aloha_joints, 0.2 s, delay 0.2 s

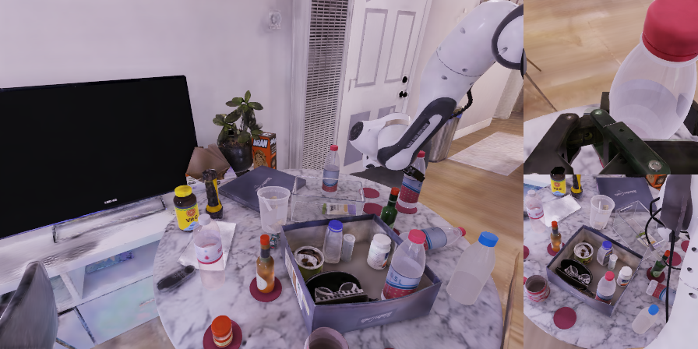R joints -8 42 -16 -104 -49 119 -45, 472 -390 150, -44 -69 -57, -85 53 2, 66. Camera 280 617 600, 63 -63 -46, -71 -70 -2
[-0.131, 0.726, -0.285, -1.808, -0.864, 2.082, -0.784, 0.75]

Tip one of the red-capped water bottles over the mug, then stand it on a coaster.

[-0.137, 0.739, -0.280, -1.807, -0.872, 2.105, -0.771, 0.30]
